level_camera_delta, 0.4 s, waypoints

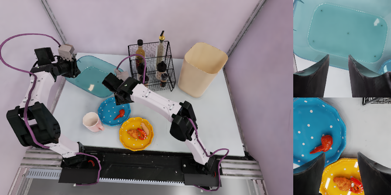R -94 725 417, -10 84 53, 98 -2 21, 53. L -371 658 561, 23 59 77, 96 -1 -28, 30. Camera 864, 2 86 51, 100 -2 0

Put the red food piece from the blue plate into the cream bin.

R466545479489498498501 L500500500500500500499
